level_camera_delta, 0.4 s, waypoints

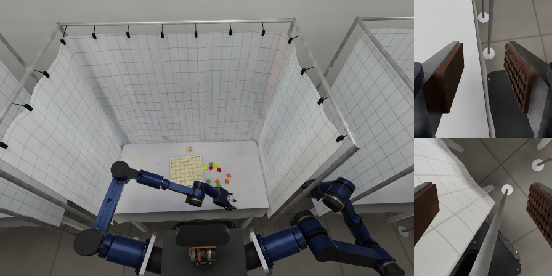R 481 1034 371, -2 96 28, 77 20 -61, 63. L 153 1216 357, 56 82 -3, -9 3 -100, 31. Camera 1337, 0 83 55, 100 0 0

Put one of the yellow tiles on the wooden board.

R500500500500500500501 L459514636506486517501
